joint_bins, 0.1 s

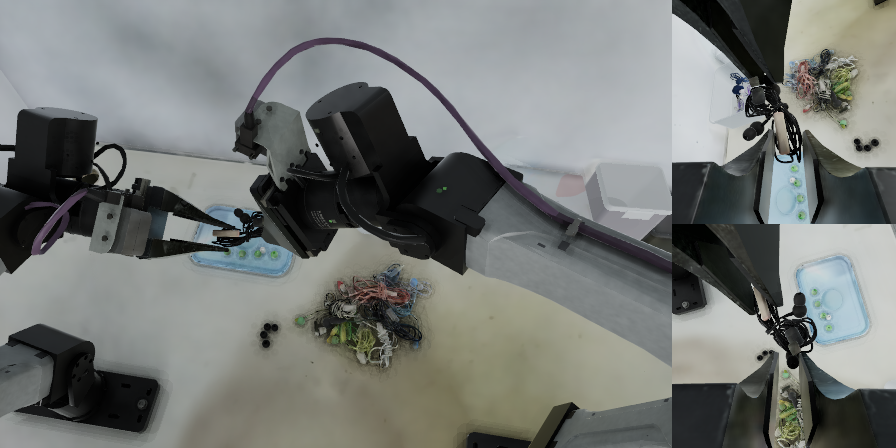R joints 58 82 69 -22 -16 -5, 181 62 226, 18 82 -55, 96 -27 -8, 16. L joints -11 48 35 -31 72 71, 169 124 209, 4 -98 -21, -88 6 -47, 23. Camera -107 -58 715, 53 8 -85, 16 -99 0

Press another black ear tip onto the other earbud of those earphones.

128 128 128 128 128 128 48 128 128 128 128 128 128 36
